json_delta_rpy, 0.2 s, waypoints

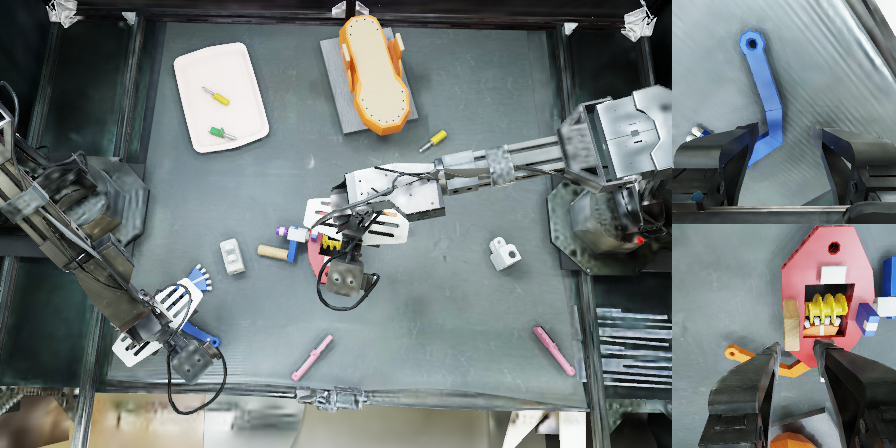R -58 -13 106, 0 -2 -100, 17 99 -2, 25. L -202 294 19, -1 0 -100, -74 67 1, 45. Camera -284 22 937, 28 0 -96, 2 -100 1

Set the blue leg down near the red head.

{"right": {"position": {"x": 0.0, "y": -1.2, "z": 9.1}, "rotation": {"roll": 0.4, "pitch": 0.1, "yaw": -0.5}}, "left": {"position": {"x": 2.2, "y": 1.0, "z": -3.0}, "rotation": {"roll": 0.3, "pitch": -0.5, "yaw": 0.0}}}
